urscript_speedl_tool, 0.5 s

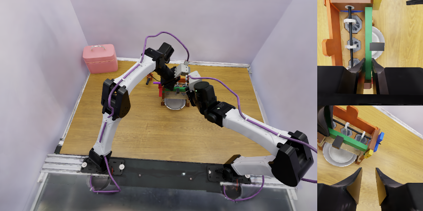R 193 657 496, -10 44 90, 90 -35 27, 30. L 86 688 561, 64 77 -4, -4 -1 -100, 12. Camera 843, 1 84 54, 100 -2 0

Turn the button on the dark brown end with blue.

speedl(in_tool([-0.053, -0.018, -0.003, -0.20, 0.20, 0.46]), a=5) # right
rq_move(168) # right
speedl(in_tool([0.000, 0.000, 0.000, 0.00, 0.00, 0.00]), a=5) # left
rq_move(255) # left
